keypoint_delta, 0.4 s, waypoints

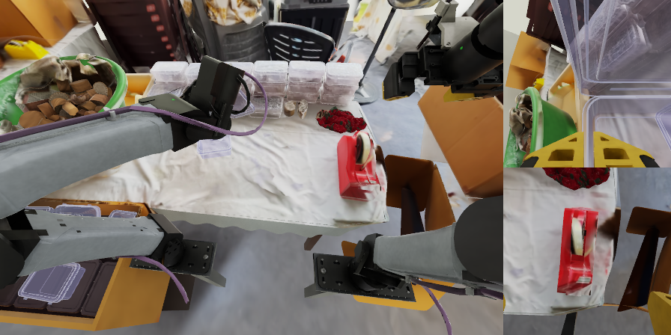R 305 247 330, 6 90 43, 99 -1 -11, 93. L -150 300 428, -39 31 87, 53 84 -6, 2. Camera 550, -5 82 58, 100 6 0

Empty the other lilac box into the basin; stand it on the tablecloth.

R500500500 L526538502531545483527561485
